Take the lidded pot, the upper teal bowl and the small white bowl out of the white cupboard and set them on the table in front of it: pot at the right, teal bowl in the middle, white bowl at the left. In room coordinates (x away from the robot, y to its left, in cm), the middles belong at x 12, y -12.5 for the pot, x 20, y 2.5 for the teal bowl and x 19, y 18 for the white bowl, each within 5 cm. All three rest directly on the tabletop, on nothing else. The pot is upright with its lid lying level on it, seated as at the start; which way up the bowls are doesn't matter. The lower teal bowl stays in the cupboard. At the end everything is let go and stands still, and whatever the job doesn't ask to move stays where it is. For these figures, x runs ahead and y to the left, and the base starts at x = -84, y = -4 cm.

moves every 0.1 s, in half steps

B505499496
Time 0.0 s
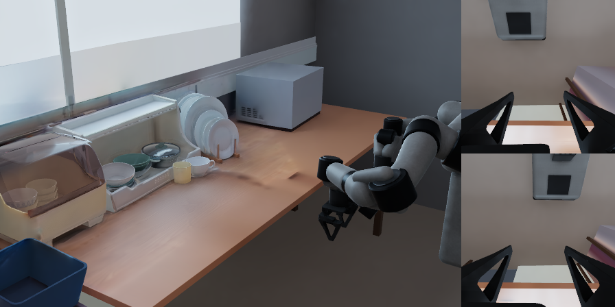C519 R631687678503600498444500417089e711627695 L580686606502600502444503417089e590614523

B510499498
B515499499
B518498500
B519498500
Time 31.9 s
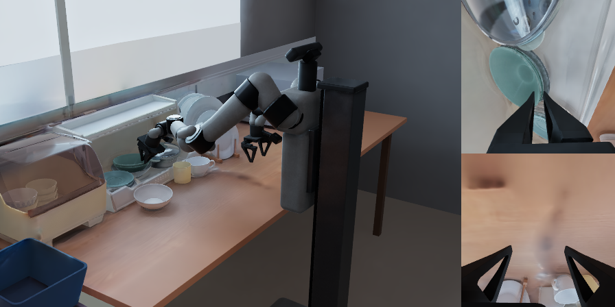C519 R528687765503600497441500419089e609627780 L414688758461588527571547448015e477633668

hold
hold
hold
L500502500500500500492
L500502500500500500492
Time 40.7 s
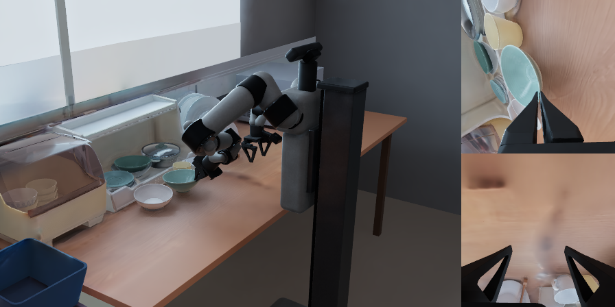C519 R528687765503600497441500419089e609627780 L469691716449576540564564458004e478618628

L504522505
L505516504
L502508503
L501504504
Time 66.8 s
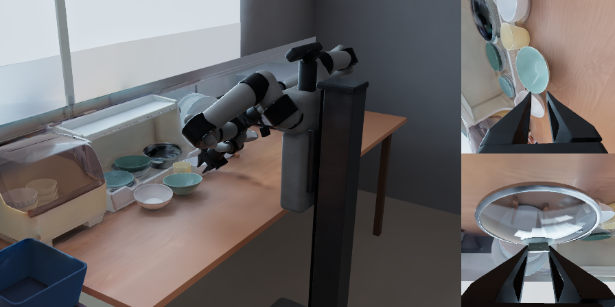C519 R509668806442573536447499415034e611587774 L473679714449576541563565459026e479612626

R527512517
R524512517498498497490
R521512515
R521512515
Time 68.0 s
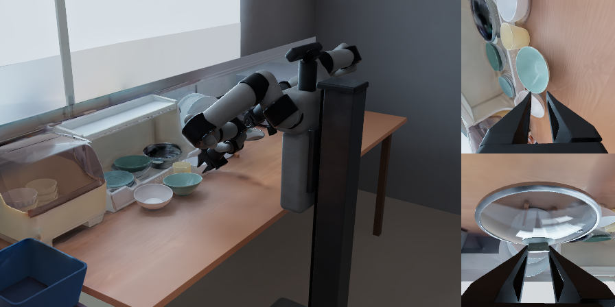C519 R515669811441573534449500414034e614585772 L473679714449576541563565459026e479612626

R514512509499498498490
R516512508
R517510510
R517510510
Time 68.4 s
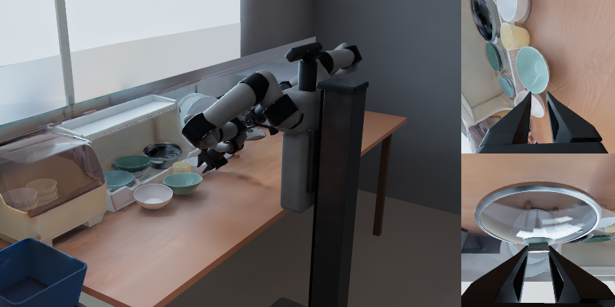C519 R517669812441573534450500413034e614585772 L473679714449576541563565459026e479612626

R515510511
R513510508
R510510503
R507510503
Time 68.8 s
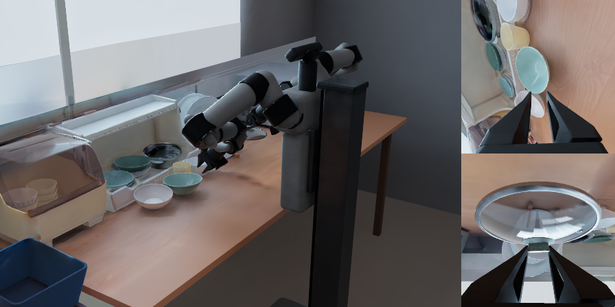C519 R518669813441573534450500413034e614585772 L473679714449576541563565459026e479612626

R508510501
R508510501
R507510503
R507508503
R503504500
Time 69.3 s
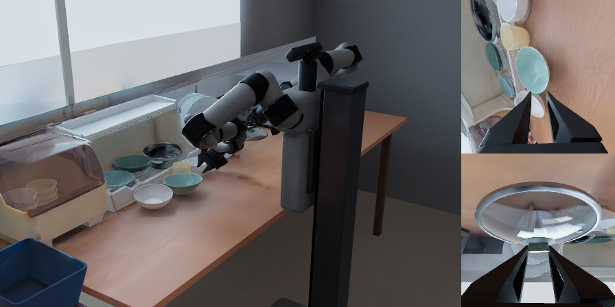C519 R518669814441573534450500413034e614585772 L473679714449576541563565459026e479612626

hold
hold
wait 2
L496502505e498498501
L488506524502504499500e497502510
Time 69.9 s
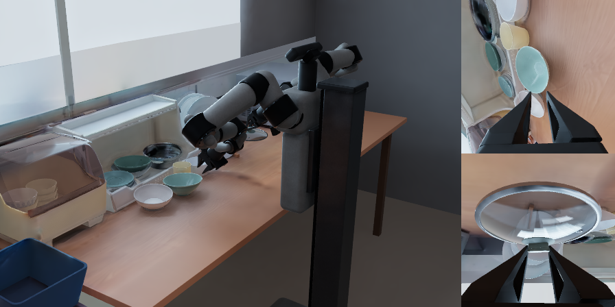C519 R519670813441574534450500413034e614585772 L473680714449576540564565458026e479613626

L474510549506508498500e492508520
L461510580509512499500e487516534
L449506603510514500500e484522546
L445504621512520499500e482524557
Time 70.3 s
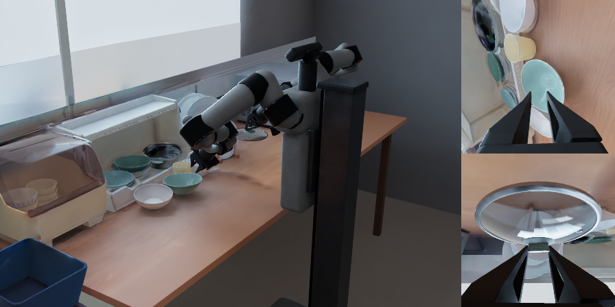C519 R519670813441574534450500413034e614585772 L465684729455576547562565455026e476616633

L443498633510522500500e484524563
L437490634506524501500e487524571
L442484638503526500500e489524577
L442480628497524500500e493522579
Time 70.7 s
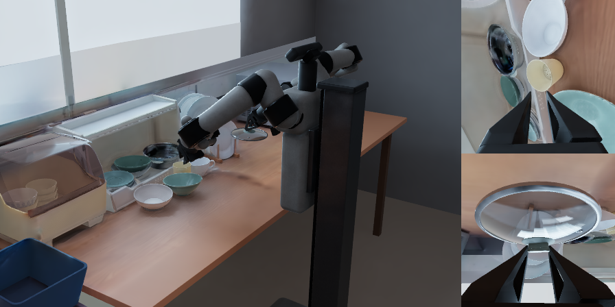C519 R519670813441574534450500413034e614585772 L452684753463575555554565447026e474620646

L445482616492524499500e497520581
L452482601487522499500e501514580
L459488584482520498500e505510578
L468492568479518495500e508508576
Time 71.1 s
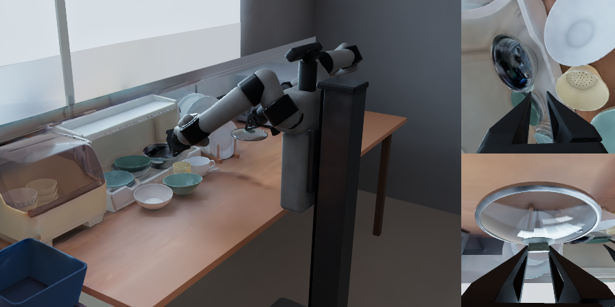C519 R519670813441574534450500413034e614585772 L441683770472582550546557432026e474623661

L476494552479516495500e511504566
L483498534479512495500e511502556
L490502524482510496500e511502546
L496500518488508497500e509500536
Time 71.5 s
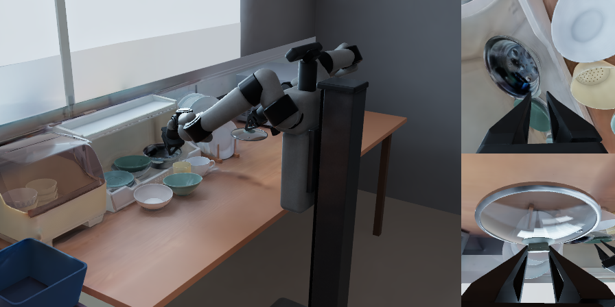C519 R519670813441574534450500413034e614585772 L438684775478589540542546422026e476624670

L498498511493504497500e506498523
L499494508e503498510
L497492507
L496490505
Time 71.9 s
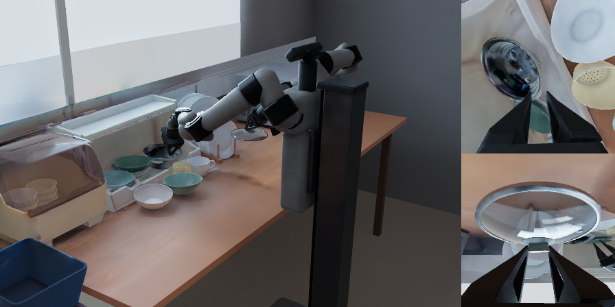C519 R519670813441574534450500413034e614585772 L438685776480590538542543420026e476624673

L498492504
L498492504
L498494504
L500496503
hold
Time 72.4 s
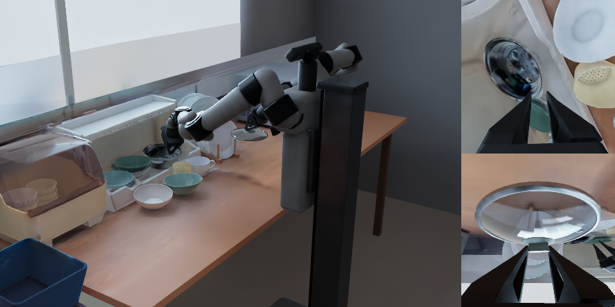C519 R519670813441574534450500413034e614585772 L437684777480590538541543420026e476624673

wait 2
L501512504497500500507
L499522508496500498507
L503530510495500496500
L504530512496500495500
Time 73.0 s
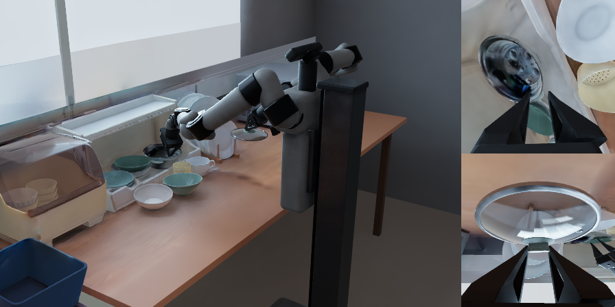C519 R519670813441574534450500413034e614585772 L436687778480591536542541419033e478624677

L507532510496502495500
L504534509
L503534510496500498500
L504530509
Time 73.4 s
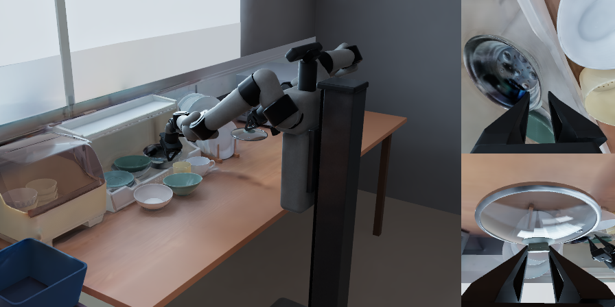C519 R519670813441574534450500413034e614585772 L436692779481593533542538418033e480625681

L507520510
L503516508
L500512503
L501508502
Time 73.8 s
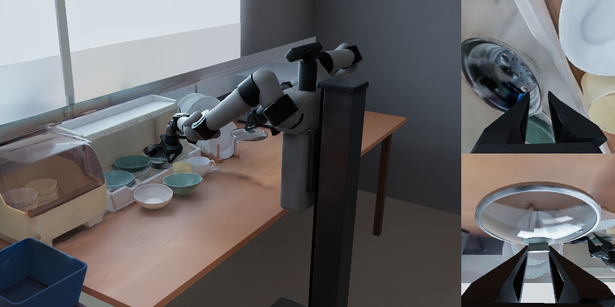C519 R519670813441574534450500413034e614585772 L436695780482593532543537417033e481626683

L502504503
L502504503
L501504502
L501504502502500499467
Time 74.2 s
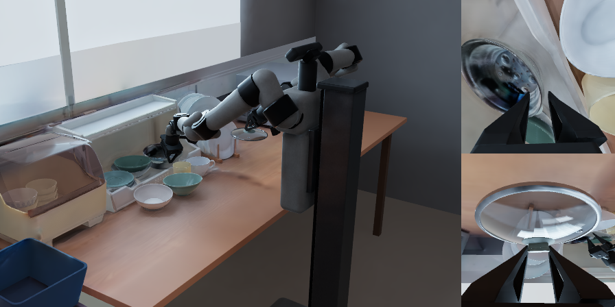C519 R519670813441574534450500413034e614585772 L436695781482593533542537418026e481626684

L502504499502500499467
L500502500502500499481
L499502498500500500494
L500500500500500500495
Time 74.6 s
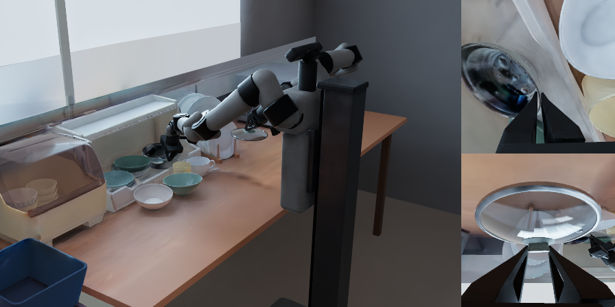C519 R519670813441574534450500413034e614585772 L436695781482593533542538418006e481626683

L500500500500500500495
L500488500
L500476500
L502468499
L500468503
L500464503
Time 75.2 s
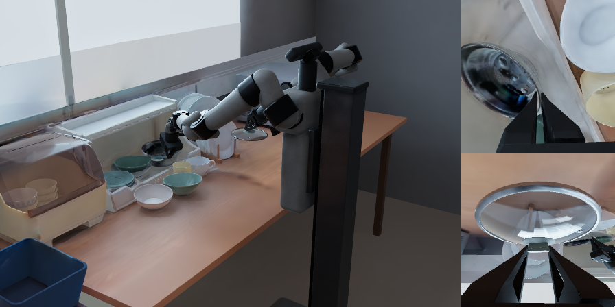C519 R519670813441574534450500413034e614585772 L436691780483593534544538418006e480625682

L506464501
L504460499
L503460500
L504462499
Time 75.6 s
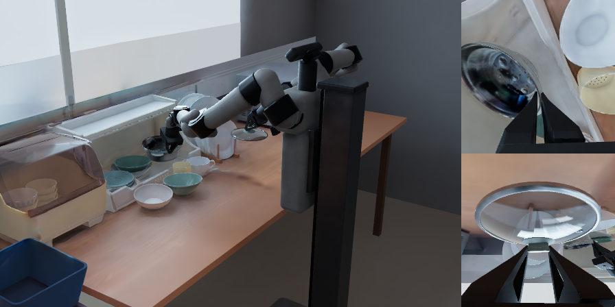C519 R519670813441574534450500413034e614585772 L437686780483593534544538418006e479624680

L509464496
L513464493
L511466492
L511466492
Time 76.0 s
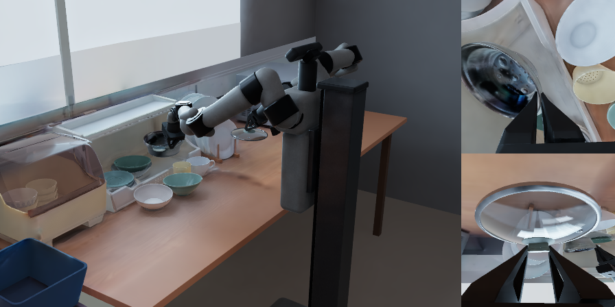C519 R519670813441574534450500413034e614585772 L439681779483593534543538418006e477622677

L511466492
L511466492
L515468489
L518470487
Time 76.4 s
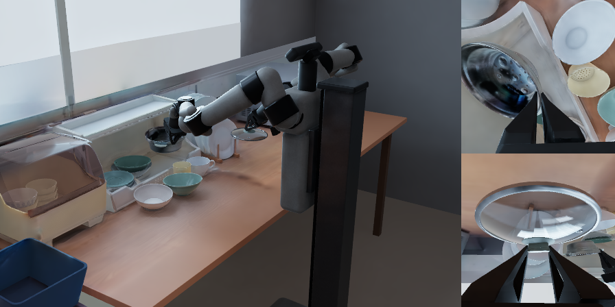C519 R519670813441574534450500413034e614585772 L442675777483592534543538418006e476619673

L516476488
L508484494
L503492498
L502494499
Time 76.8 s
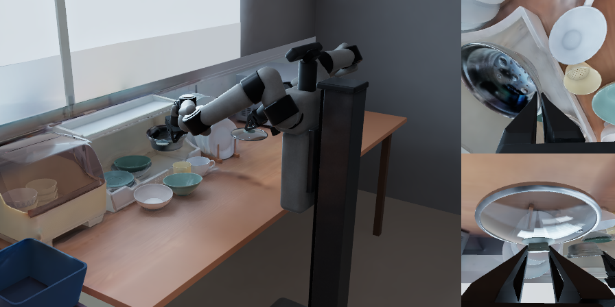C519 R519670813441574534450500413034e614585772 L443673776483593534543538418006e475618671

L503494500
L503494500
L503494500
L503496500
hold
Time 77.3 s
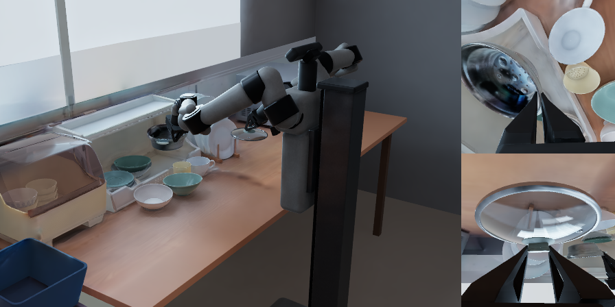C519 R519670813441574534450500413034e614585772 L444672776482593534543538418006e475618671

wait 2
L503502498e499500498
L512502496500500503495e498500494
L528502495500502507495e499500488
L545502490500504510495e497500482
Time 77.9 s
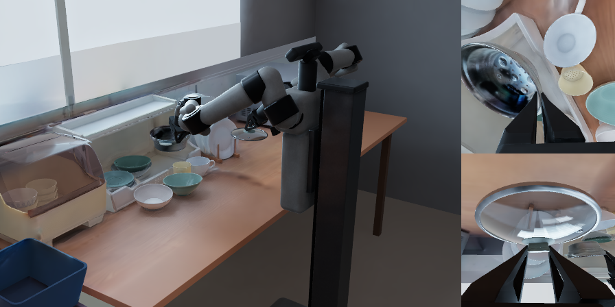C519 R519670813441574534450500413034e614585772 L448673774481593532542537417006e475618670

L555504485502504513495e496498478
L563506474503504515495e496496471
L575510463502504513495e497496468
L586510452503504510495e497496465
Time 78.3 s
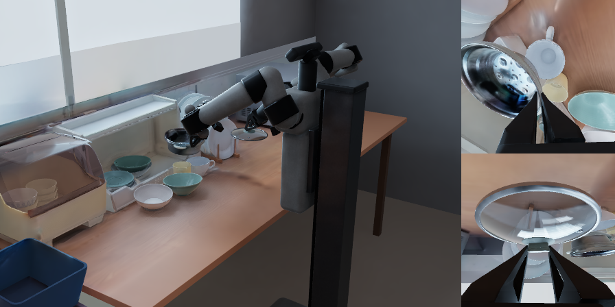C519 R519670813441574534450500413034e614585772 L462675769476591533537540416006e474617665

L594508442503502508495e497496462
L598506431505502504495e498494460
L597502425e500492458
L593498420506500498495e501492460
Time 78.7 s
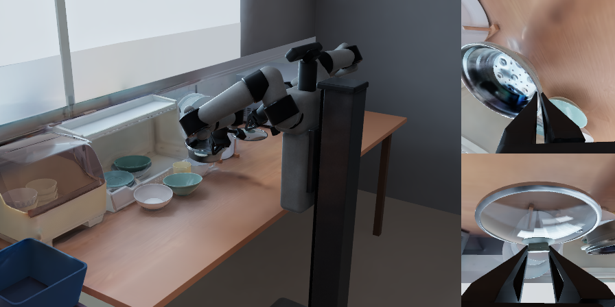C519 R519670813441574534450500413034e614585772 L486678752476591534535540416006e474616656

L586490421505498494495e502492462
L575484423504496492495e501492464
L564482432504494492495e502494469
L551480444504494495495e502496476
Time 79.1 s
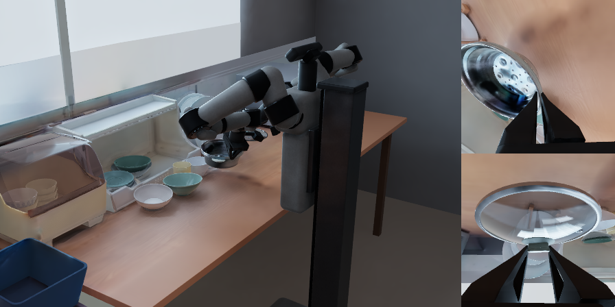C519 R519670813441574534450500413034e614585772 L503676736482592533541538417006e474614650

L534482461505496496495e502496482
L519488479503498498495e502498489
L505494494e501500494
hold
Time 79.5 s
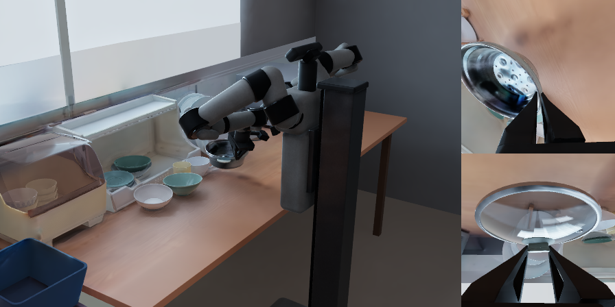C519 R519670813441574534450500413034e614585772 L507675732483593534542538418006e475614647

L498496504
L498498504
L498498504
hold
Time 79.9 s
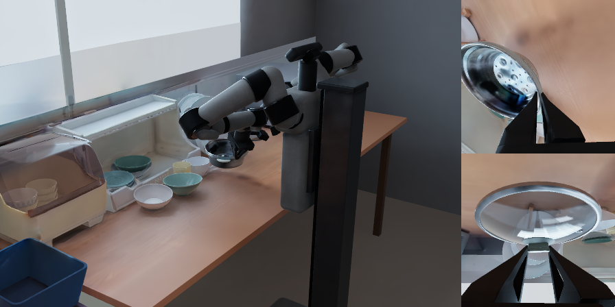C519 R519670813441574534450500413034e614585772 L506674732483592534542539418006e475614647

hold
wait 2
L500512500
L498524501
L498532501
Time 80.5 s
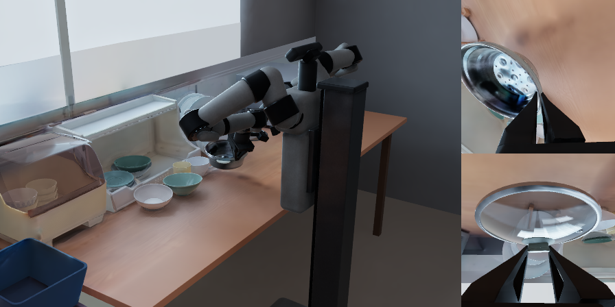C519 R519670813441574534450500413034e614585772 L506676732483592535543539418006e475615647

L500534500
L501532502
L505532504
L505532504
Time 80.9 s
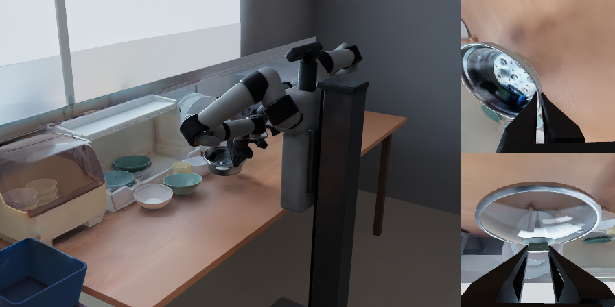C519 R519670813441574534450500413034e614585772 L505683732482592534543539418006e475619647

L505520504
L504520505
L504524505
L506530505
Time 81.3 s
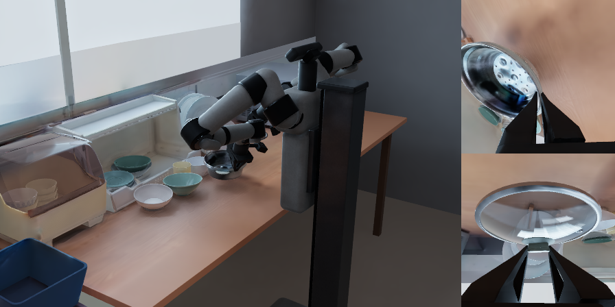C519 R519670813441574534450500413034e614585772 L505687732482592534543539418006e476622647

L506534501
L505532504
L505522504
L506522505
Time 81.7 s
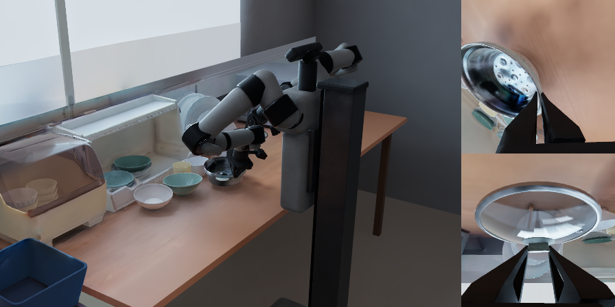C519 R519670813441574534450500413034e614585772 L505693731482592534543538418006e477626646

L505524506
L504518505
L504512502
L504506505
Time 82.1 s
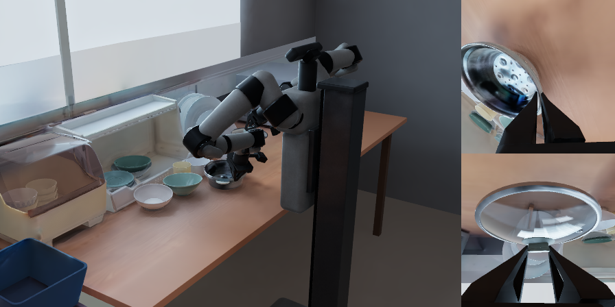C519 R519670813441574534450500413034e614585772 L505696731482592534543538418006e477628646

L502504506
L504502505
L504500505503500500529
L504500505503500500529
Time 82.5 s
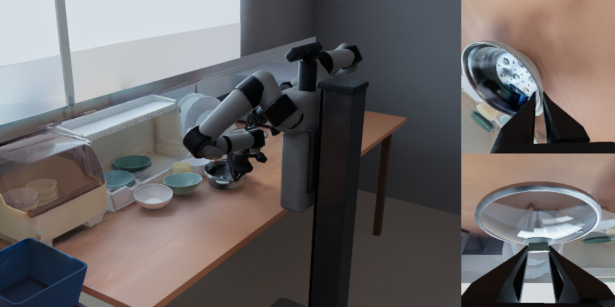C519 R519670813441574534450500413034e614585772 L505697732482592534543539419011e477628646

L504502502499500498522e497494507
L503504498e497492507
hold
L498502497
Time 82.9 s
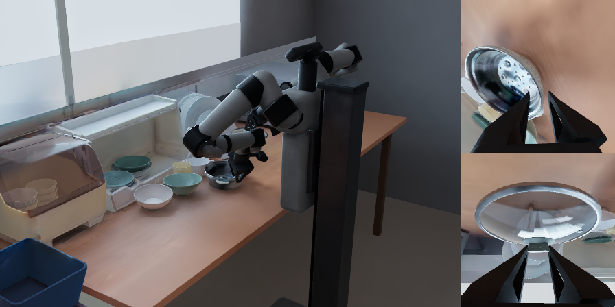C519 R519670813441574534450500413034e614585772 L506696733483592535543539419033e477628647

L500504497
L501492494
L504478492
L504470492
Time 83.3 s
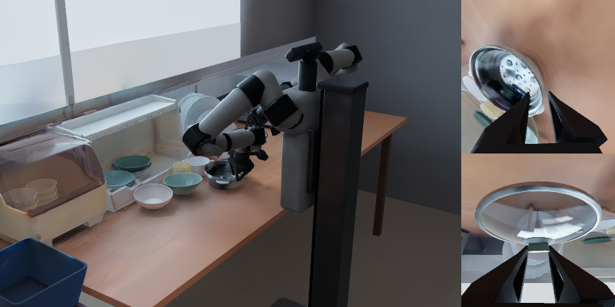C519 R519670813441574534450500413034e614585772 L506693733482592536543540419033e477626648

L505470489
L504474485
L503474488
L503482490
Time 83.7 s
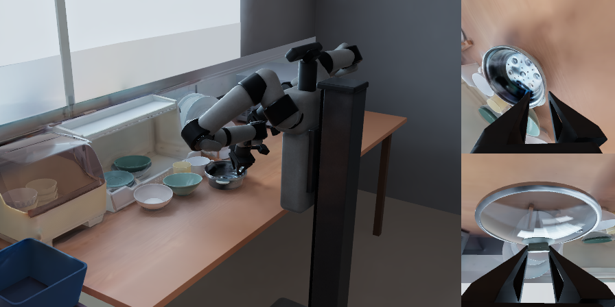C519 R519670813441574534450500413034e614585772 L507688732482591536542540419033e476622647

L502482489
L503478488
L503478488
L503492490
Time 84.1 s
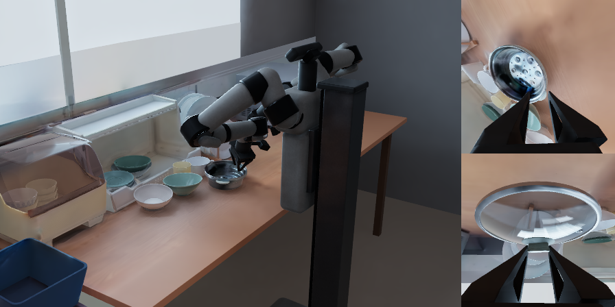C519 R519670813441574534450500413034e614585772 L507684731482591536542541419033e476620647

L501502492
L501504492
L503502493
L501502494
L501502494
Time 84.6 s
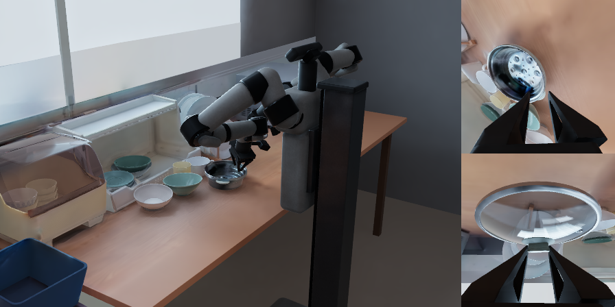C519 R519670813441574534450500413034e614585772 L507684730482592536543540419033e475619647

hold
hold
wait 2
L496500501e501500492
L481500504503498498500e500500480
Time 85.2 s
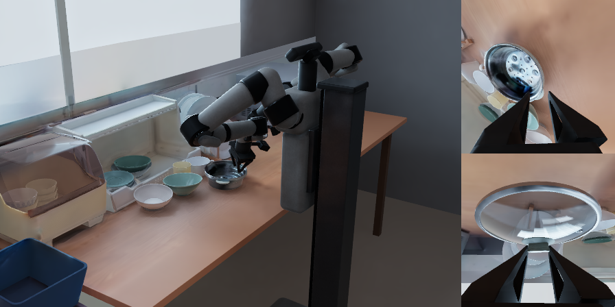C519 R519670813441574534450500413034e614585772 L507684729483593534543538418033e476619645

L458498510505496496500e502500462
L432494512505492494500e503498446
L414494503505492494500e505494435
L400498488504492495500e509488424
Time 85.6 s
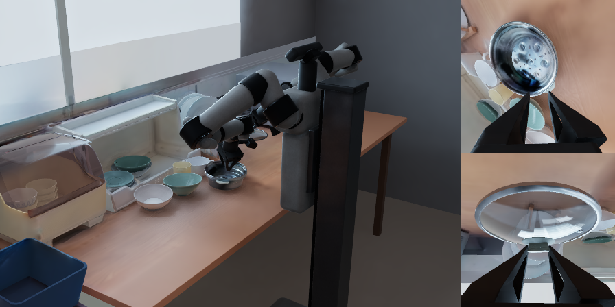C519 R519670813441574534450500413034e614585772 L494683731486592536547539421033e476617635

L388496475502492496500e514484421
L381492462502494499500e517476421
L384492448e521468423
L394490438498500504500e524462431
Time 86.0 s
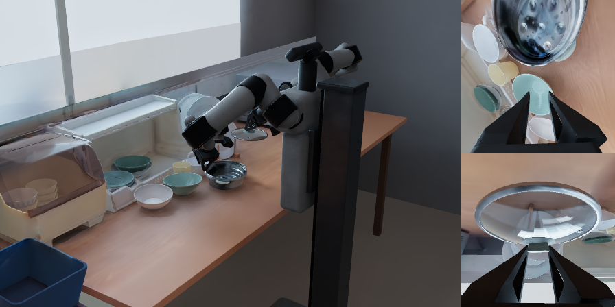C519 R519670813441574534450500413034e614585772 L472680724485592537549540422033e480612621

L403486437497502507500e524460441
L418484438495504506500e522460452
L437484447495506506500e520464463
L457488457495506506500e516472474
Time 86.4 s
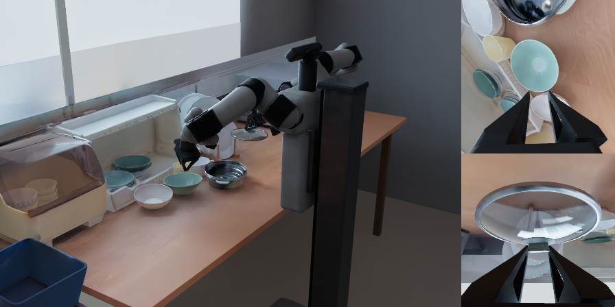C519 R519670813441574534450500413034e614585772 L457677713482592535544540419033e483605612

L476494473e509484486
L490498490e504494495
L496498501
L497498502
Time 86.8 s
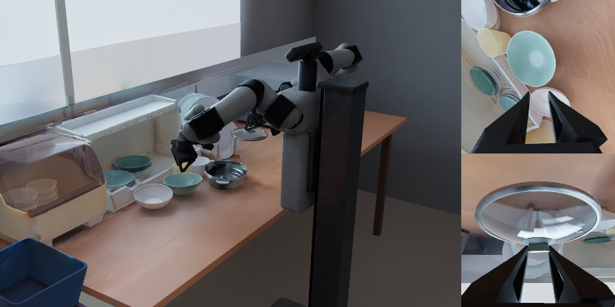C519 R519670813441574534450500413034e614585772 L456676711482592534543539418033e485603610

L497498502
L497498502
L497498502
L497498502
L497498502
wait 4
R496500488
R492500476
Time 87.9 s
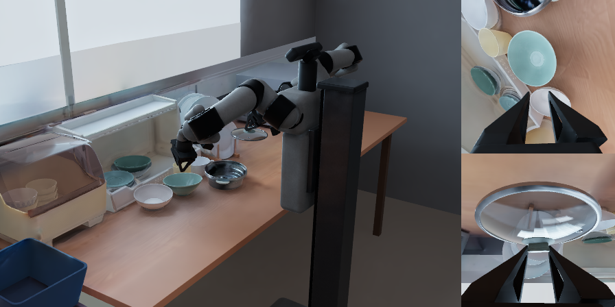C519 R519670813441574534450500413034e614585772 L455676711482592535543539418033e485603610

R491500467
R490496465
R491496470
R491494470501504502490
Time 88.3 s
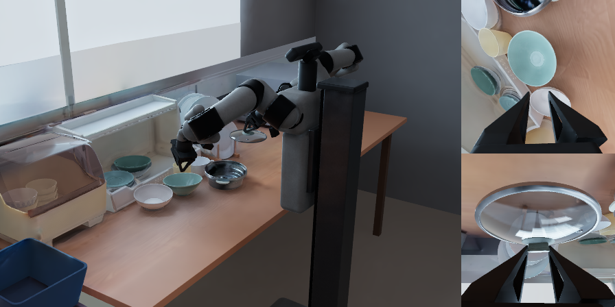C519 R517670807442574534450500413034e615584771 L455676711482592535543539418033e485603610

R489494468
R491496470
R492498471
R492496471501502502490
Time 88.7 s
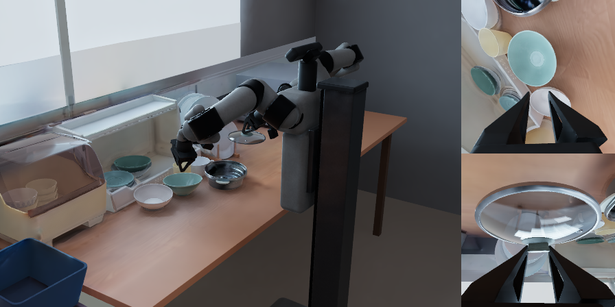C519 R515670802442574535449501414034e615584771 L455676711482592535543539418033e485603610

R489496468
R489496468501502502490
R489496468
R489496464500502500490
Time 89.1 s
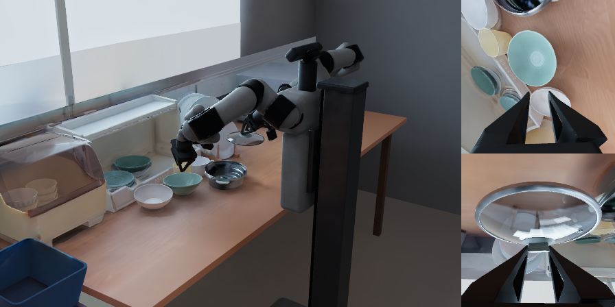C519 R514669797442573536448501414034e615584771 L455676711482592535543539418033e485603610

R488496467
R488496469
R488496467500502503490
R490498465
